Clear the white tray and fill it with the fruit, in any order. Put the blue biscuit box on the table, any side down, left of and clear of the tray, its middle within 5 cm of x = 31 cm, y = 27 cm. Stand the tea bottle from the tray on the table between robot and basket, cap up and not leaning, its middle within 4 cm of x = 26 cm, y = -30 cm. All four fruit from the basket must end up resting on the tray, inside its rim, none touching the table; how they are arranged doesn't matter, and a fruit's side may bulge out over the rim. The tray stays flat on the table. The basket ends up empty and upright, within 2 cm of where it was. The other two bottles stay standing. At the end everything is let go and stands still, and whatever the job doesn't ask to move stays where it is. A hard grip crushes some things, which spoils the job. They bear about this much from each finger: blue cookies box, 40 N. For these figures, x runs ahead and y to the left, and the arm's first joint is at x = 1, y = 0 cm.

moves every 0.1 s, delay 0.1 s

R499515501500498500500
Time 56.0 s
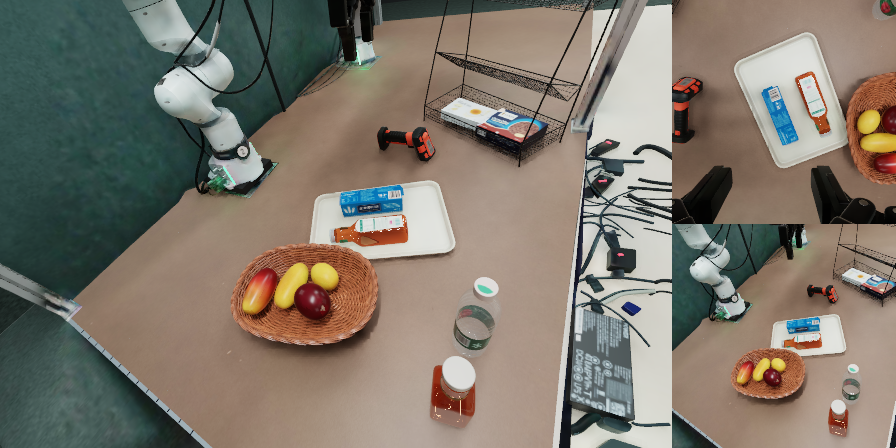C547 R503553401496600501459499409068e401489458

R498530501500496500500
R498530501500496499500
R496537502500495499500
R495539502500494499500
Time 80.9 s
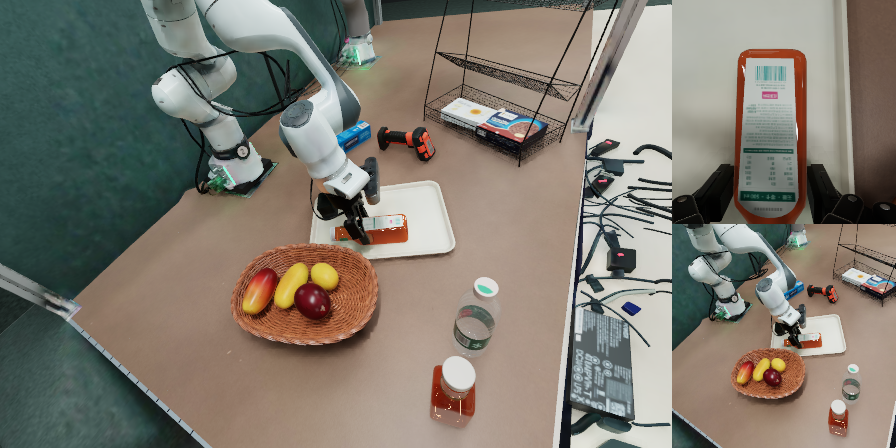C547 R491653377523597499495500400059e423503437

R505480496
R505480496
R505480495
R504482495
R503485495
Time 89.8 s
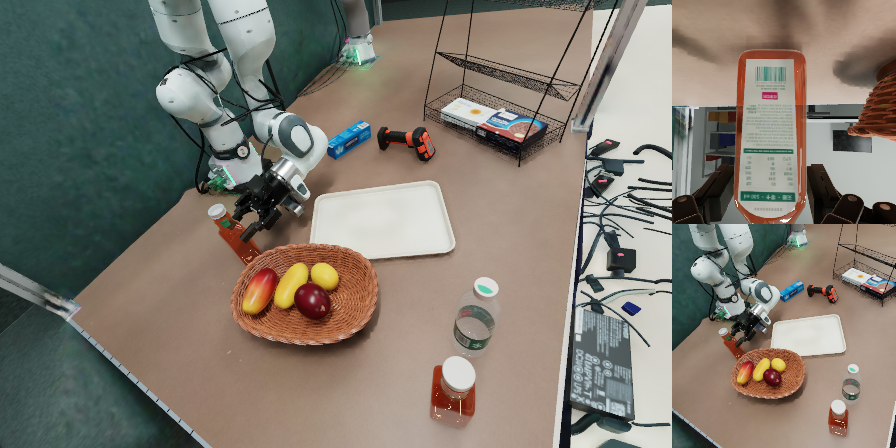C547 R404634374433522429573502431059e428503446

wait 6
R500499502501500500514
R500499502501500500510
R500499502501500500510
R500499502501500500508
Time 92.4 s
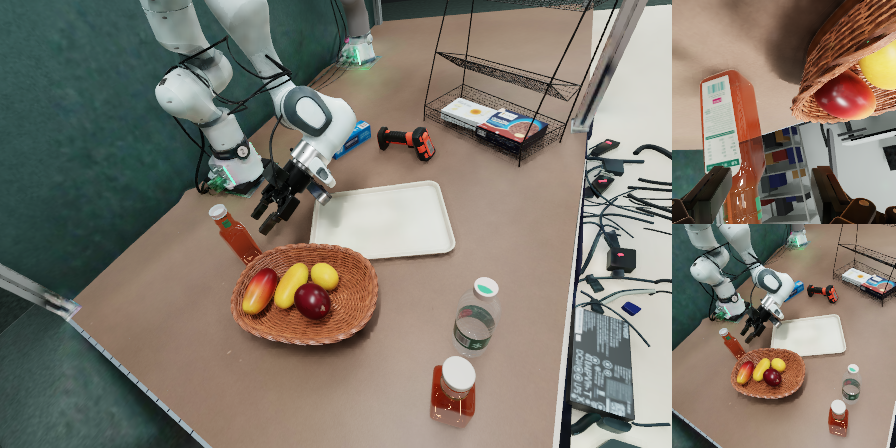C547 R423628371427544449548481415069e420498447

R528512464501517478500
R528513464500517478500
R528513462500516479500
R528515461500516479500
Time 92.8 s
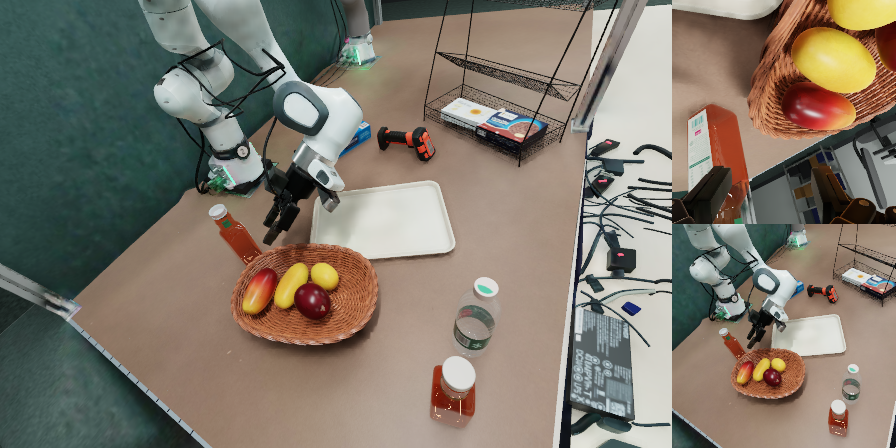C547 R431628362431561462526472408069e418498444

R529516461500516480500
R529518459500516480500
R529519458500517481500
R529521456500517481500
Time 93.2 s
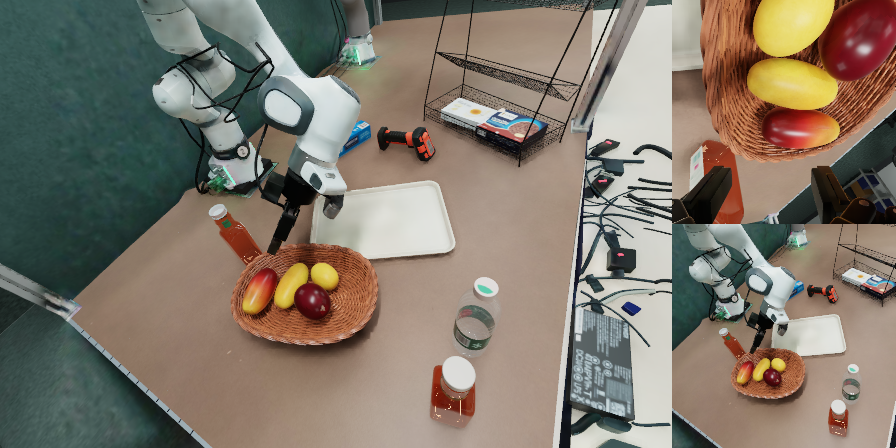C547 R439627355441576474502469405069e416498441

R529522455499517481500
R529522454499516481500
R529522454499516481500
R529521455499516481500
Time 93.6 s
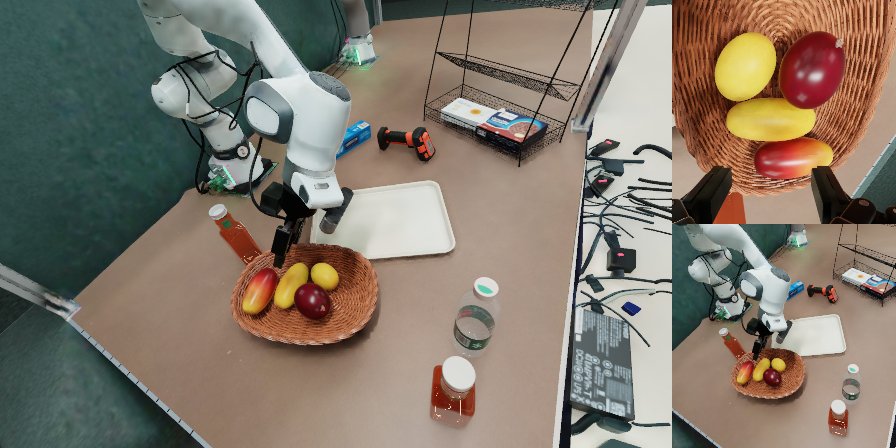C547 R447628345455588483478471407069e417500436

R529521455499516481500
R529521455499516482500
R521521464499511488500
R519523467499510489500
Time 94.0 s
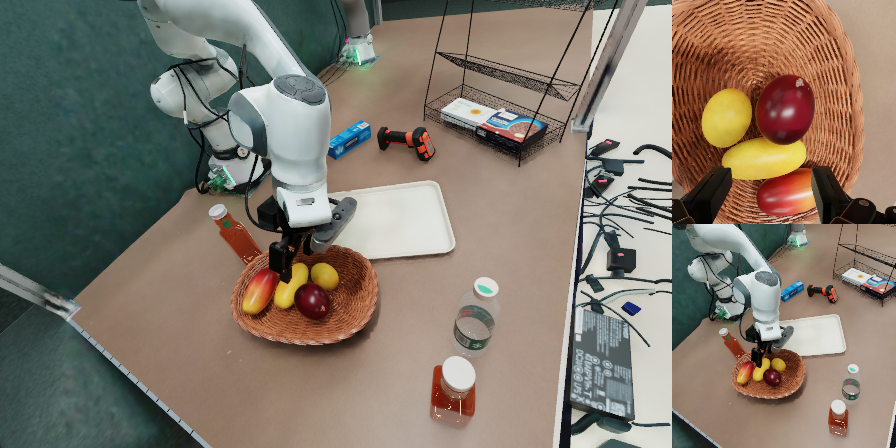C547 R454628336472595489457477413069e417503432

R519524470499510489500
R519524471499510489500
R514523474499508492500
R511525475500506494500
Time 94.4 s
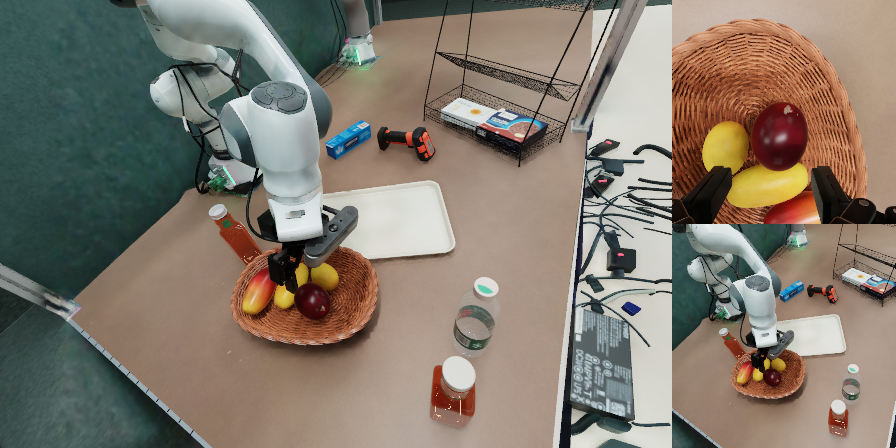C547 R459629331482598491446483418069e417505428

R510526478500505495500
R510527479499505495500
R509528479499504495500
R508528480499504495500
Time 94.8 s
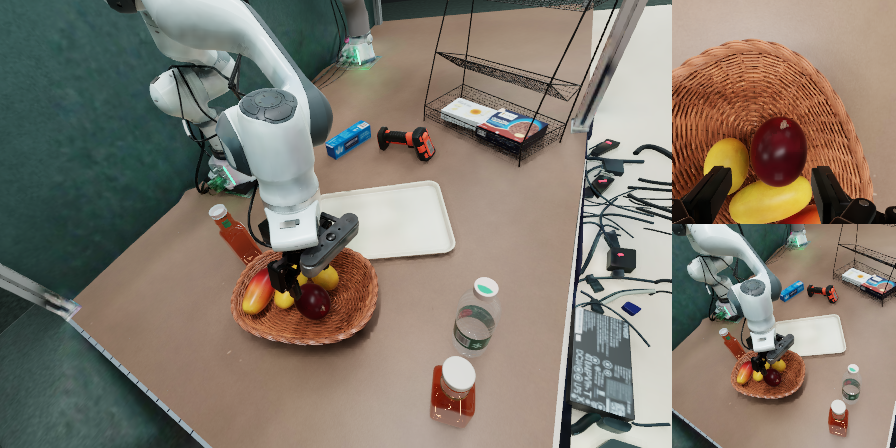C547 R462630327489599492440487421069e417506426

R507527481500504496500
R506526481500504496500
R505525483500503497500
R504523484
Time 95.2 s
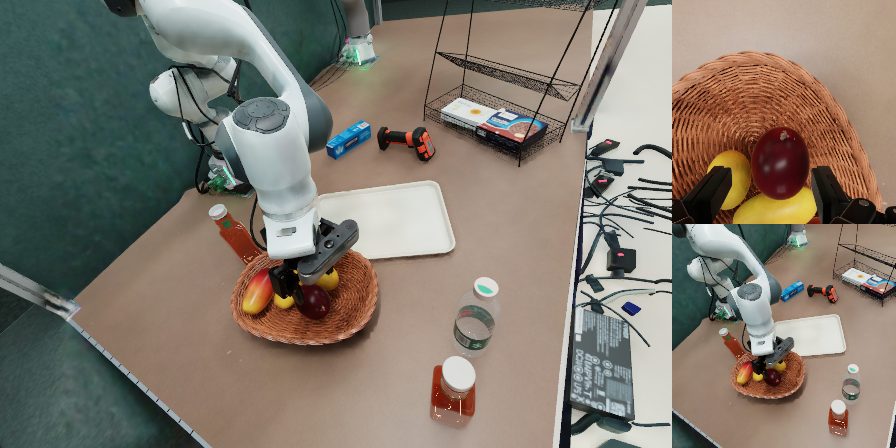C547 R463631326492599493437489423069e417507424

R503523486
R502522487
R502522487
R502521487
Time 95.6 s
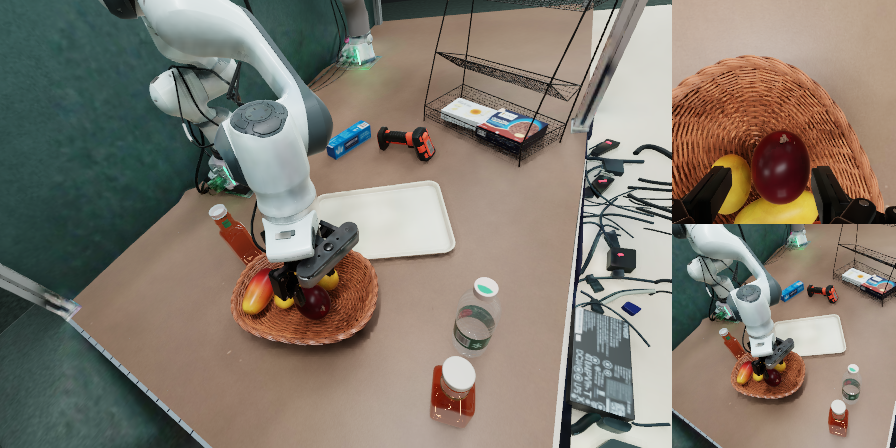C547 R464632325493600493436490424069e417508423

R501521489
R500518493
R500513497
R500506500
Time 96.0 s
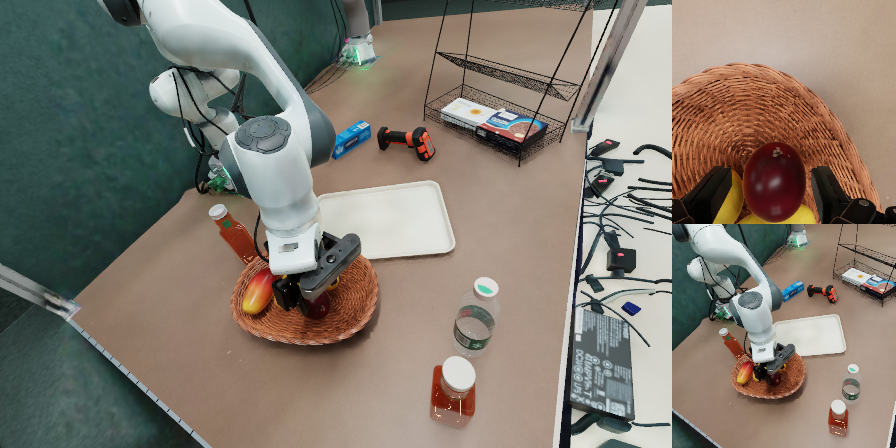C547 R464637322494599492436490424069e419511421

hold
R499495502
R499494503
R498495503
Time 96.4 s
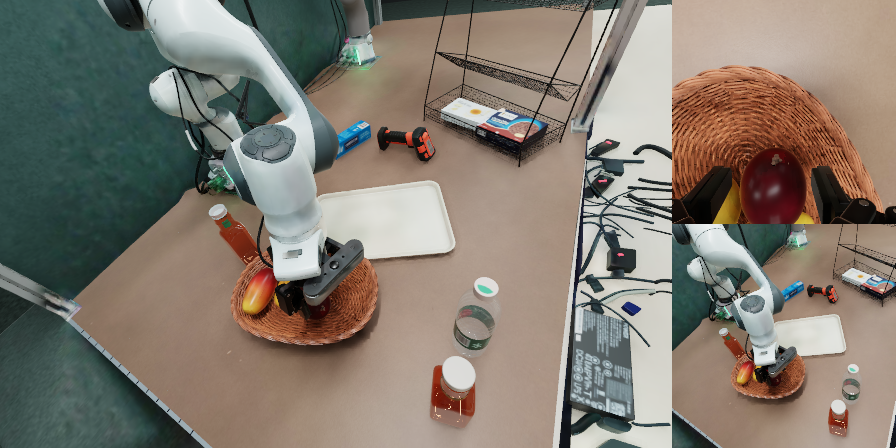C547 R464638321493599492436490424069e420512420

R497496504
R497496504
R497497505
R497497505
R497499505
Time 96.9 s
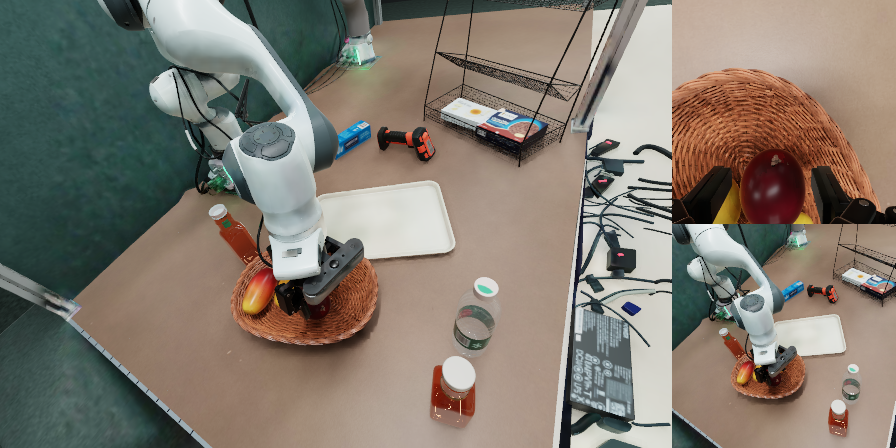C547 R465637321494599492436490424069e419512420

R497500505
R498501504
R498501502
hold
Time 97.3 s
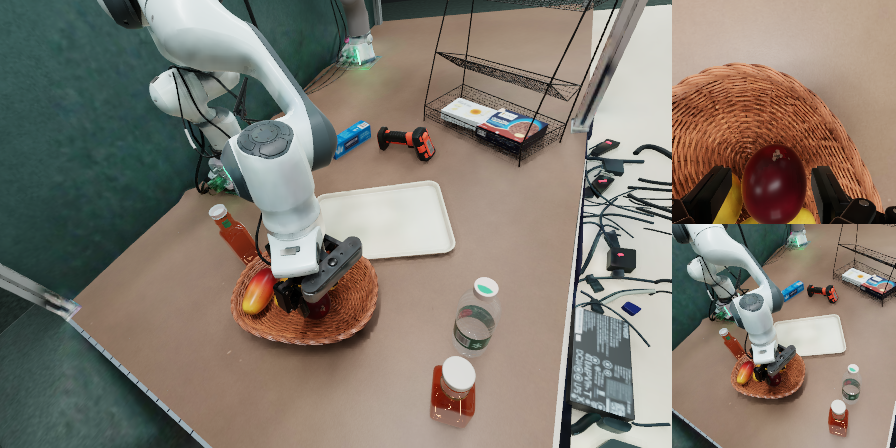C547 R464637322493600493436490424069e419511420

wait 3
R501508496499503500500
R500517493499506500500
R499523493499508501500
R499528491499509501500
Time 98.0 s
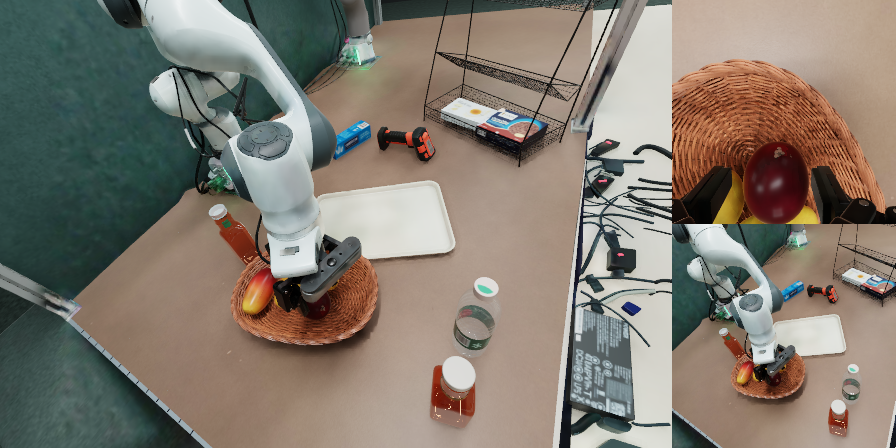C547 R463638323493600494434491426069e419512420

R499529491498507501500
R499528490498505500500
R500526490498503500500
R499524491498503500500
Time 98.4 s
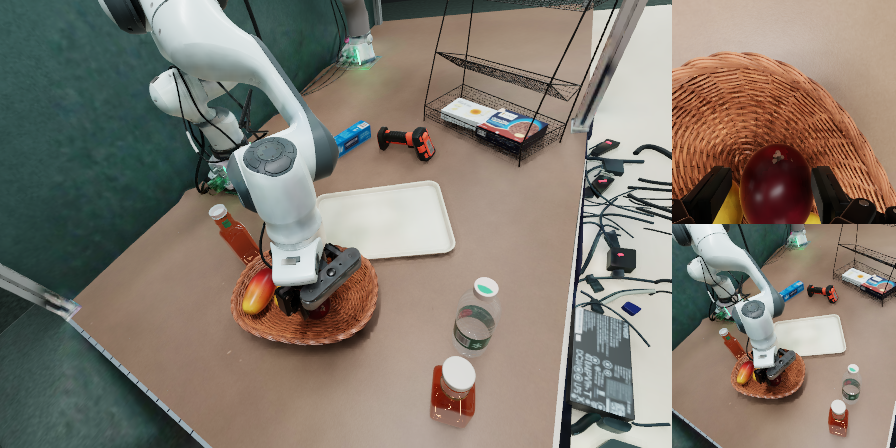C547 R462644323493600494431491428069e420514419

R499523492498503500500
R499522492498502500500
R498518495
R497515498
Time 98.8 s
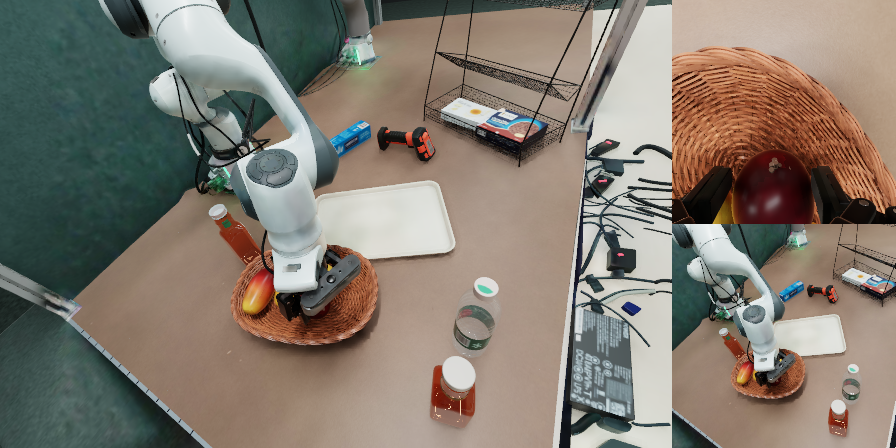C547 R461648323493600494431491428069e421515417

R498512498
R499510497
R500508495498502501460
R500507495498502501460
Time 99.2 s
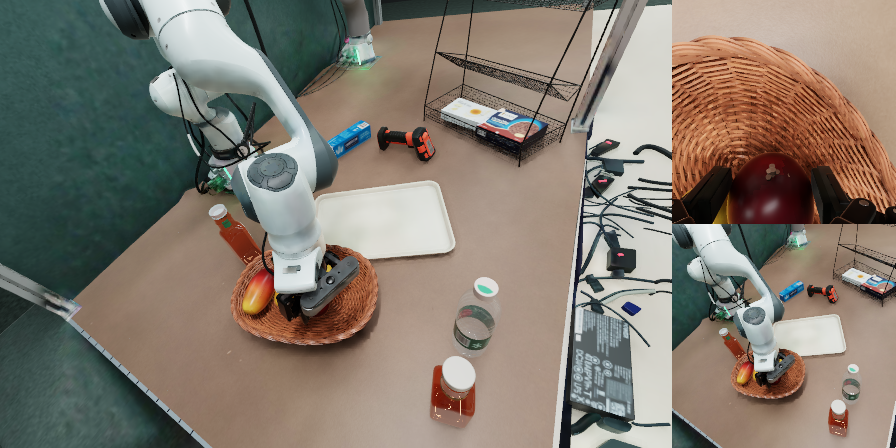C547 R461650324493600494431491428068e421516417

R500506495498502501460
R500506495498502501460
R500500495499501501460
R500494496499500501460
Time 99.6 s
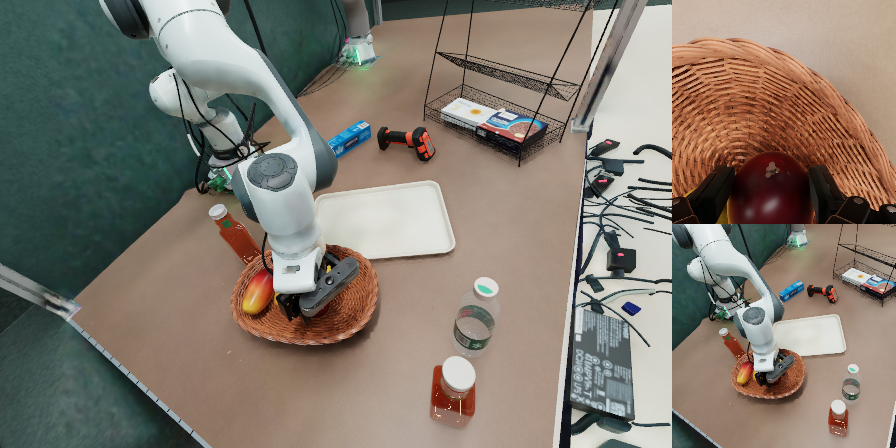C547 R461650324493600493430490430064e421516417

R501486496
R501478496
R501478497
R501480499
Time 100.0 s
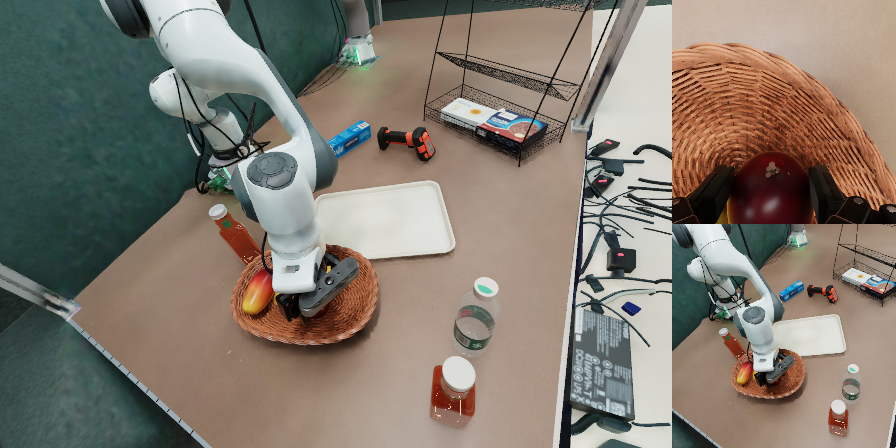C547 R461648322493599492430490430064e421516417

R500484502
R499487503
R498489503
R498489503
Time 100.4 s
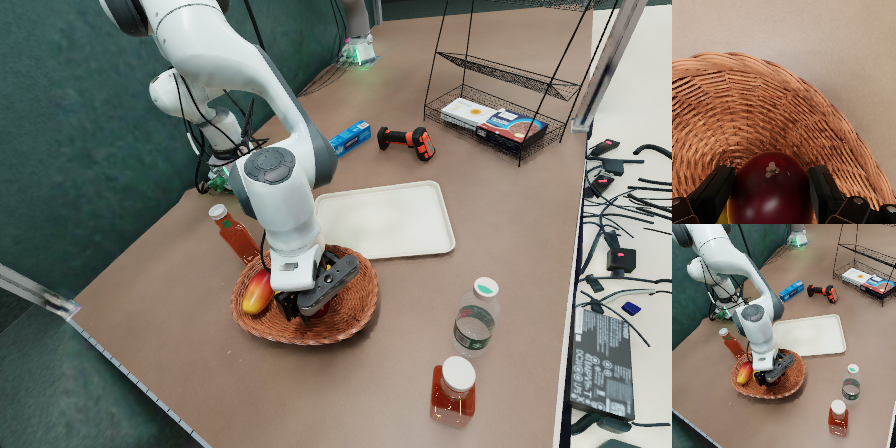C547 R461647322493599492430490430064e421515418

R499489502
R499492501
R499495500
hold
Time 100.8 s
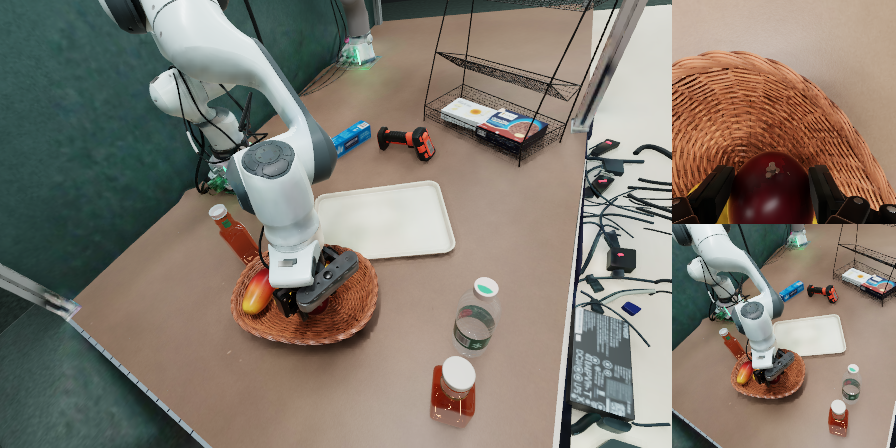C547 R461644323493599493430490430064e420514419

R498502499
R499503499
R499503499
R500503500
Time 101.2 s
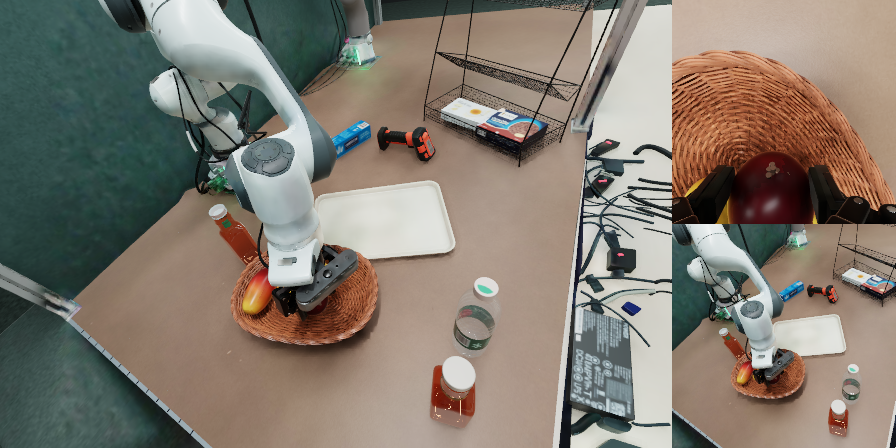C547 R461643323492599493430489429064e420513419

R500503500
R500503500
R500503500
R500503500
R500503500
R500502499
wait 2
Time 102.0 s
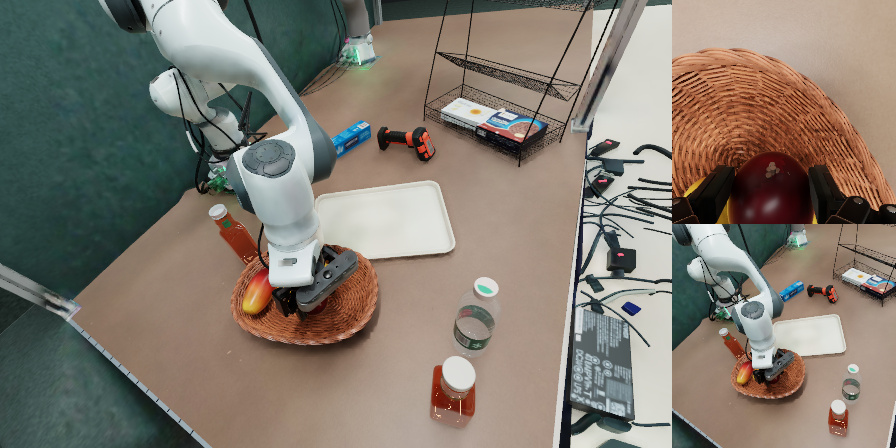C547 R461644323492599493430489429064e420513419

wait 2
R501485499
R501471499
R502448501
R503429505
R511435518500501501490
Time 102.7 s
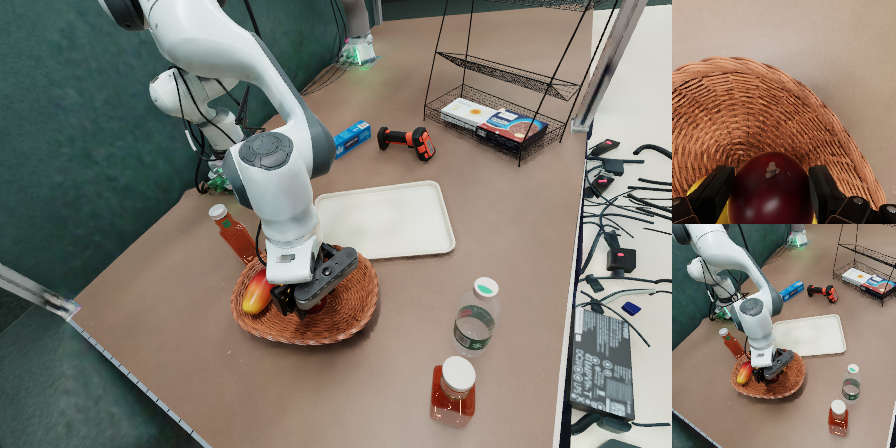C547 R462638321492599492430489429064e420512420

R520448530
R525467538
R527487543
R526500545
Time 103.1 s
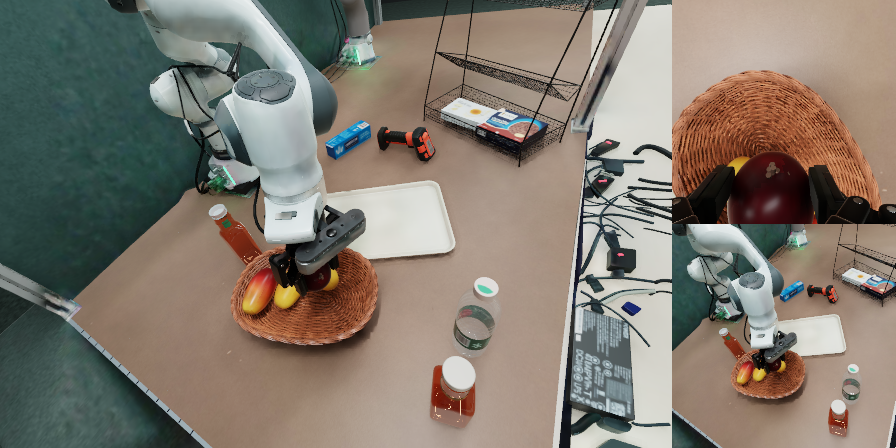C547 R470623328492599491429488430064e418506427

R524506545
R516504534
R518502532499499499490
R520501533
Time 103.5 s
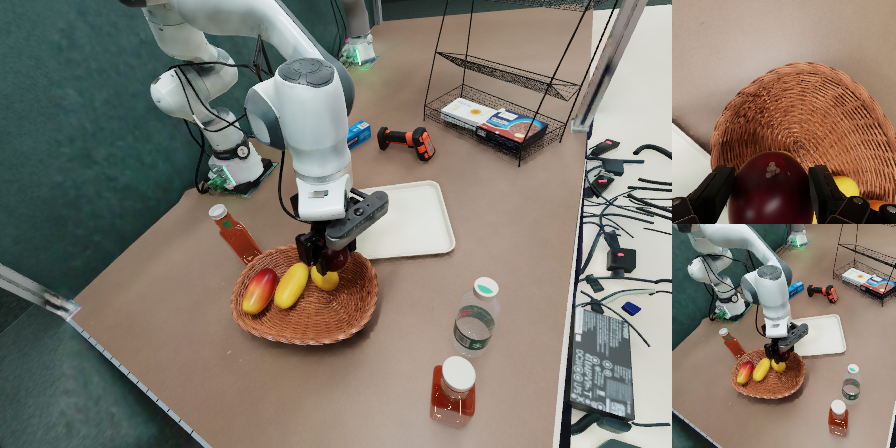C547 R476626337490599492430487430064e420505430

R525501538
R519499533
R521499535
R522500535
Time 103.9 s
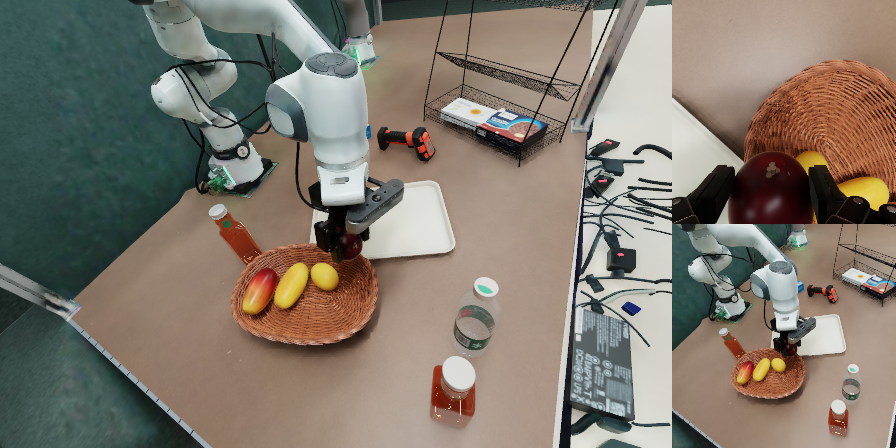C547 R484629346490599491430487430064e422505433

R525502538500500500490
R519500531
R521501532
R522503533
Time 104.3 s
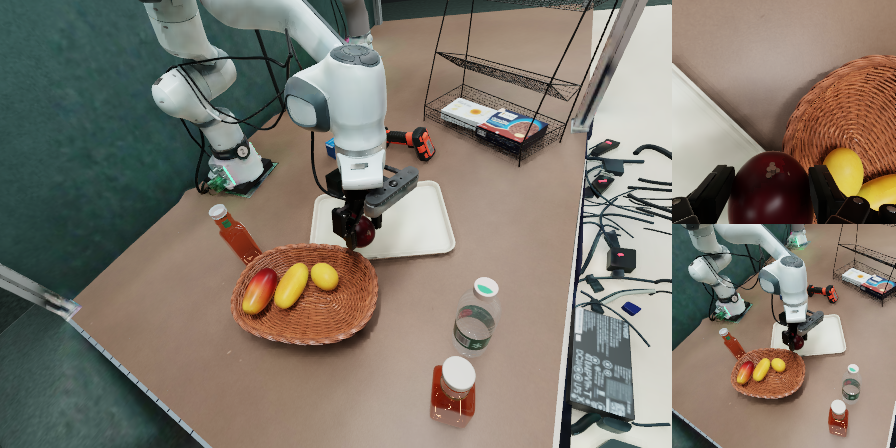C547 R491631354490599491430486430064e424505435

R525505536
R520504529
R522505530
R524507530
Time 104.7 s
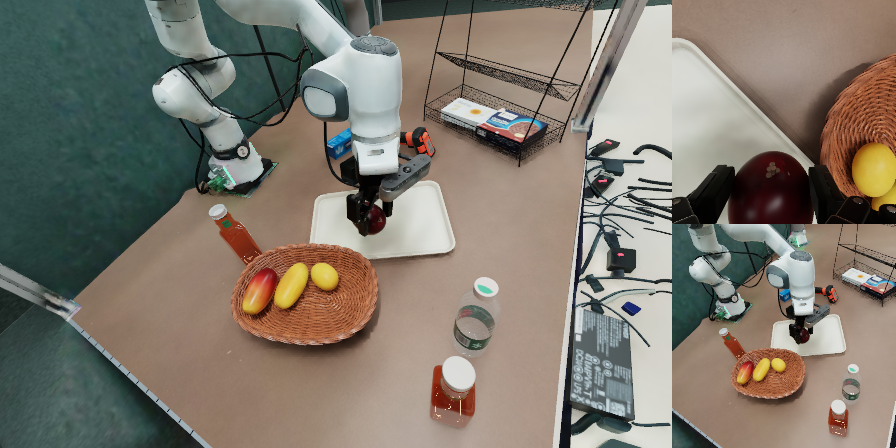C547 R499632365489599491430486430064e427505438

R528510533
R522509526
R524510527
R527510527499499500490
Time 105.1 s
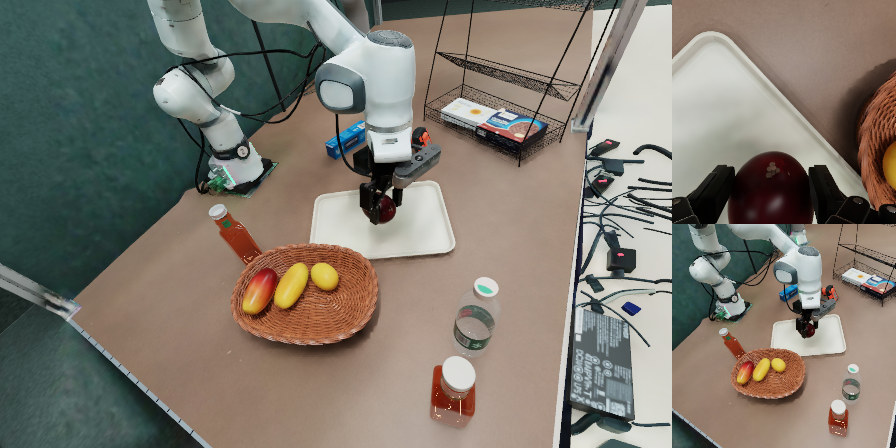C547 R505635373489599491430486430064e429506440

R531510531
R527507524
R529508525
R531508525
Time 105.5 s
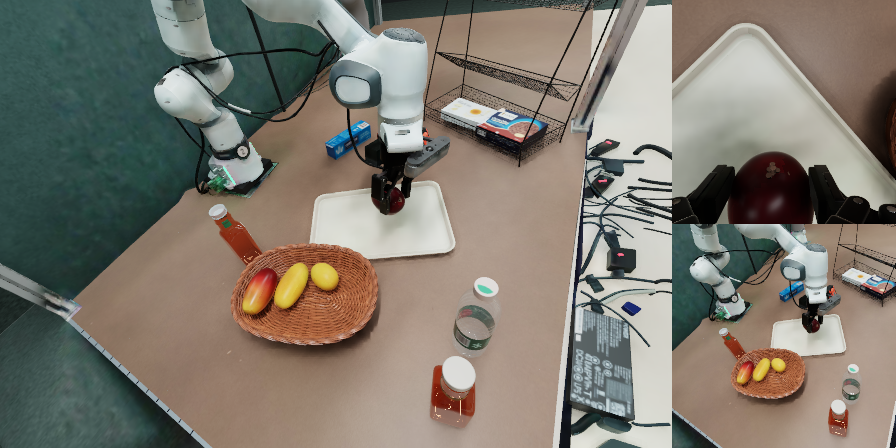C547 R512637382489599490430485430064e432507442

R534510528
R528508522
R527511522
R525512520
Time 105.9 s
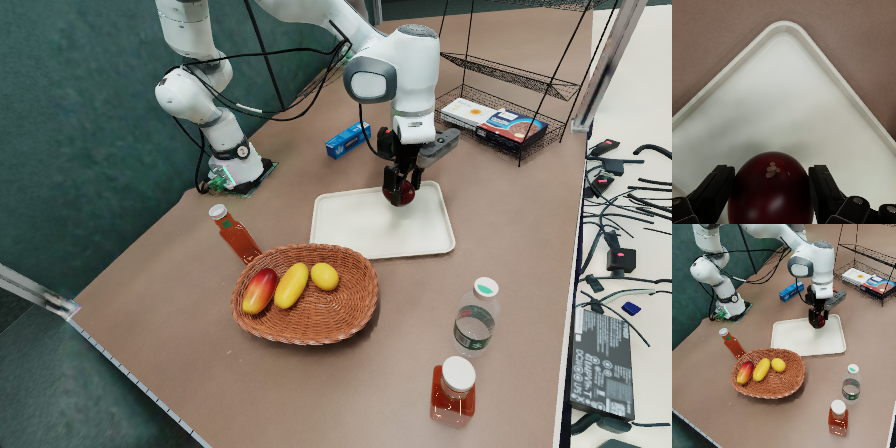C547 R519640390490599490430485430064e436509444

R524513519
R522513517500500501490
R519510514
R515510509
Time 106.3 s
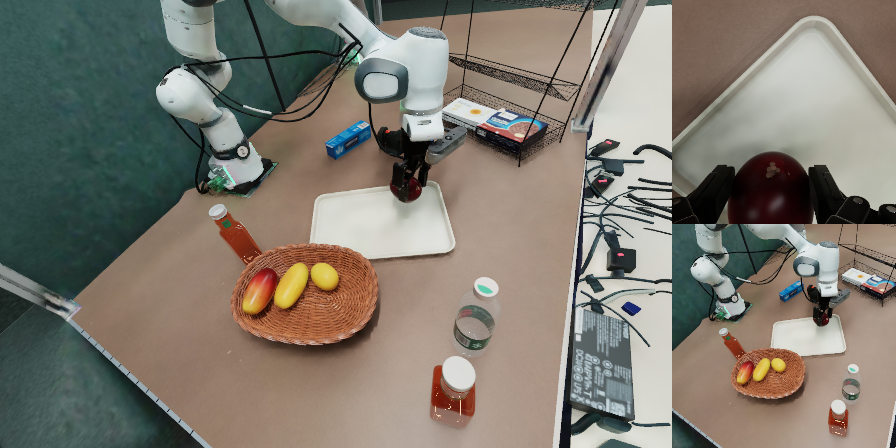C547 R525644396489599489430485430064e439512445

R511510506
R508510503
R508510503
R508509503
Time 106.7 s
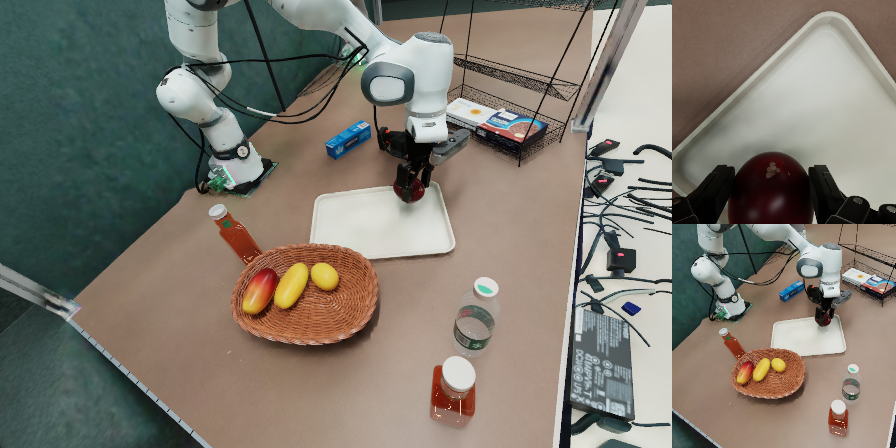C547 R526647397488599489430484430064e442514445

R509509503
R509509504
R509506503
R508504502
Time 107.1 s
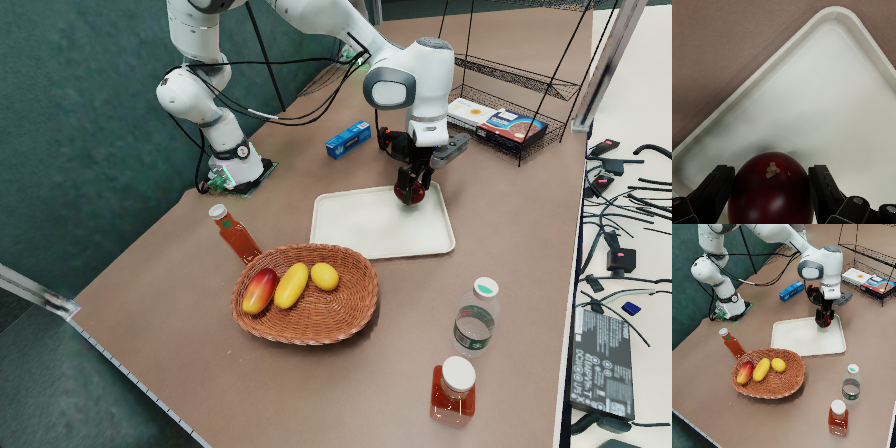C547 R526650398488599489430484430064e443516445

R508501502
R507500502
R507500502
R507500502
R506500501
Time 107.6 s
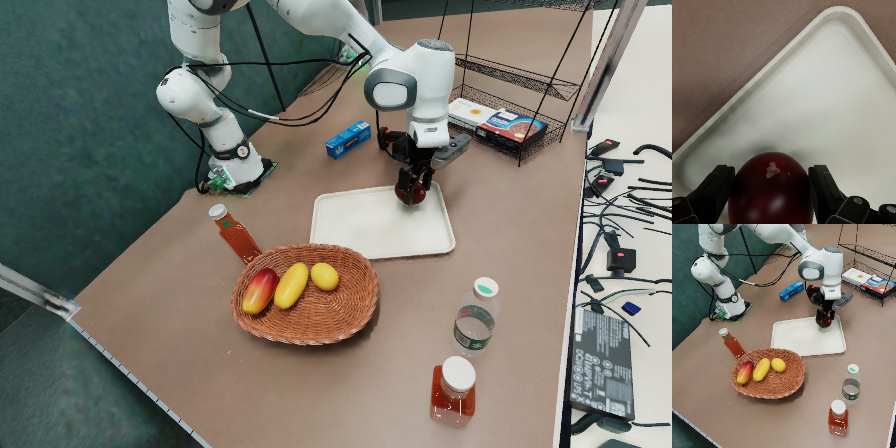C547 R527650398488599489430484430064e443516445

R504501500
hold
hold
hold
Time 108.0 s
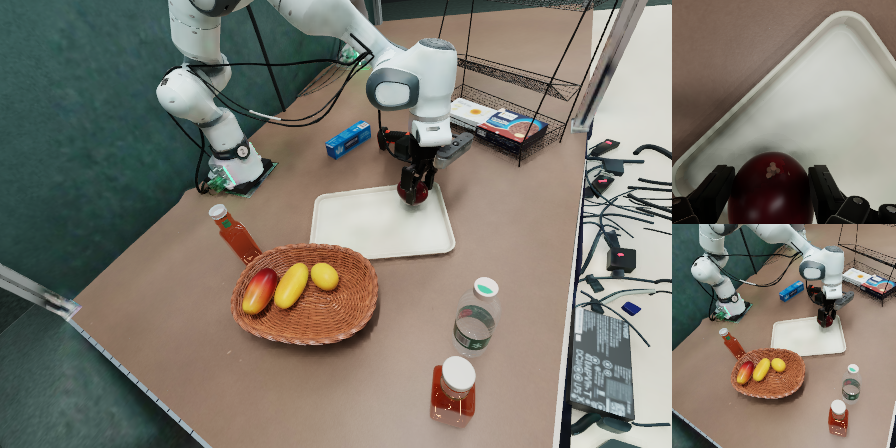C547 R529650399489599489430485430064e444517445

hold
hold
hold
hold
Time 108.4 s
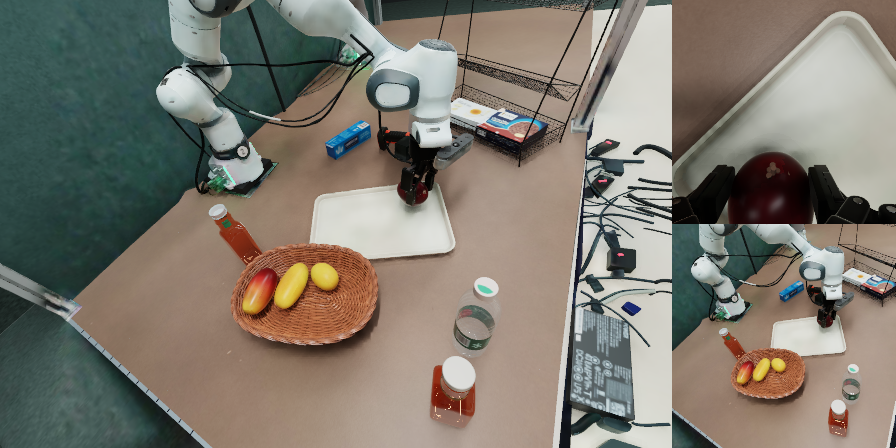C547 R529651398489599490430485430064e444517444

R499499501
R499499501
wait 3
R499499500499500500514
R499499500499500500505
R501500499499500500505
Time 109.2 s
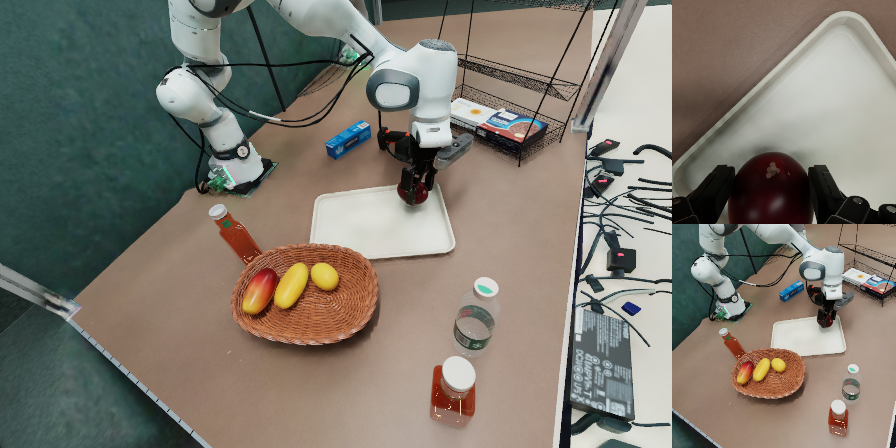C547 R529650398489599489430485430064e444517444

R502501499
R503502497
R505503496
R504495498
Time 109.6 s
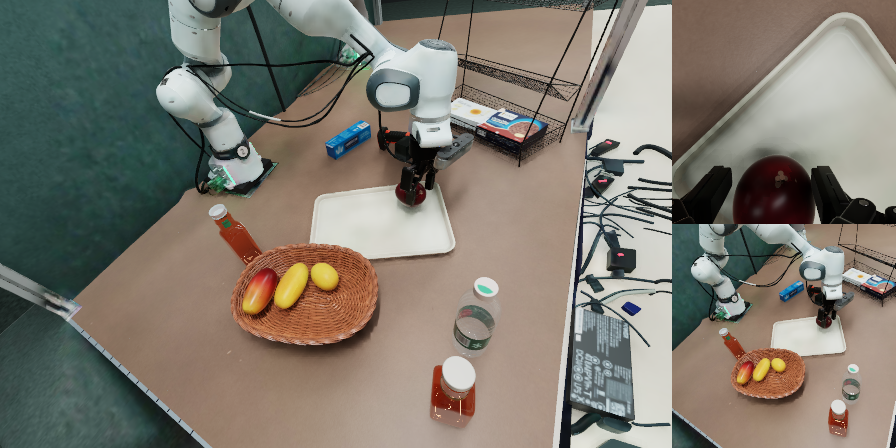C547 R529650398489599489430484430068e444517444

R502487499
R502479501
R502472502
R496461498502502499500
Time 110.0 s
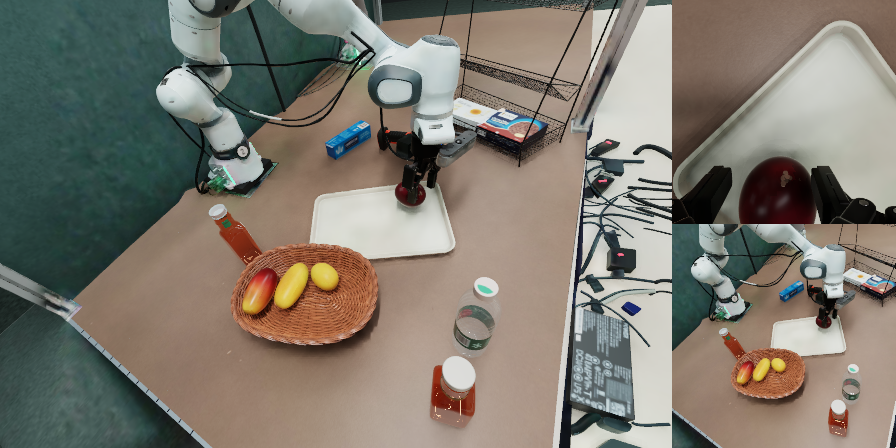C547 R530648397489599489430484430068e443517444

R491453493503503497500
R478461485504503496500
R467473480505503496500
R458487479506502496500
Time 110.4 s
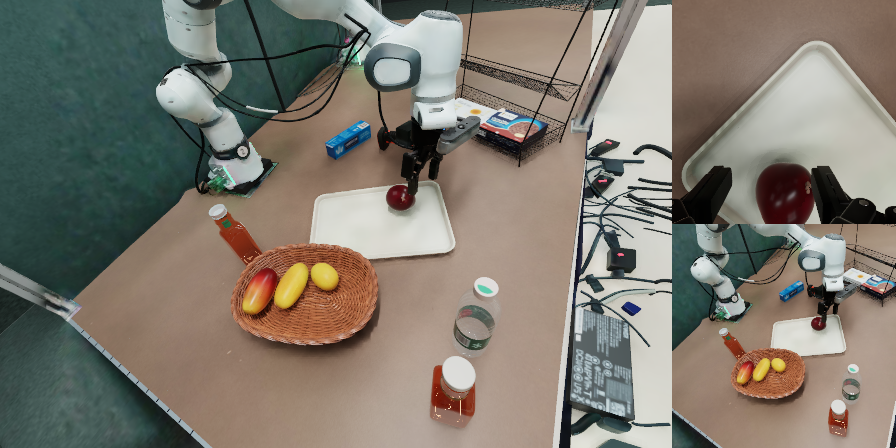C547 R528635391491599489428485432068e438512444

R465496489505501497500
R467499489505501496500
R468499489505501495500
R464498485505501495500
